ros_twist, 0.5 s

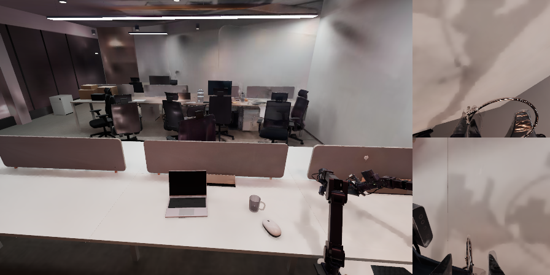R 472 6 133, 45 58 -68, -1 -76 -65, 27. L 446 42 109, 1 -74 -68, 77 -43 48, 2. Camera -681 869 976, 92 7 -38, 8 -100 0

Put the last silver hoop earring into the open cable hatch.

right_twist: {linear: {x: 0.012, y: 0.020, z: -0.019}, angular: {x: 0.00, y: -0.01, z: 0.00}}
right_gripper: {position: 0.000}
left_twist: {linear: {x: 0.001, y: 0.001, z: 0.000}, angular: {x: 0.00, y: 0.00, z: 0.00}}
left_gripper: {position: 0.000}
